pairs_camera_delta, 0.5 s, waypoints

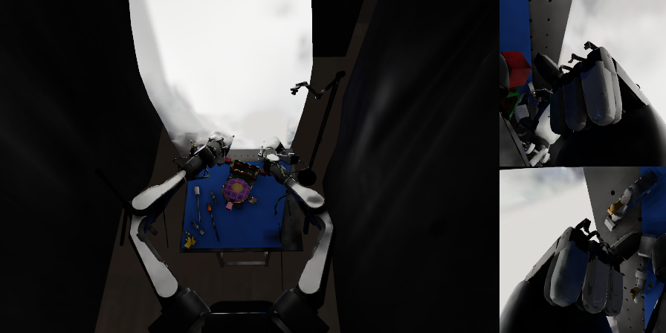R 121 -23 1423, -19 52 84, 1 85 -53, 11, tips 47 92 64, 49 54 69, 27 75 4, 40 74 -11, 54 71 -26. L -118 -37 1335, 43 61 67, 32 -79 52, 31, tips 29 -104 72, 28 -49 74, 13 -73 13, 26 -76 -3, 41 -77 -15. Camera 1206, 0 -53 -85

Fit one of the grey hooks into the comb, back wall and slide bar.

R: position x=+1 y=-4 z=-5 grip=-11 | L: position x=-14 y=-4 z=+1 rotation rx=+0.6 ry=-2.1 rz=-0.5 grip=+5 thumb thumb_x=+0 thumb_y=+0 thumb_z=+0 index index_x=+0 index_y=+0 index_z=+0 middle middle_x=+0 middle_y=+0 middle_z=+0
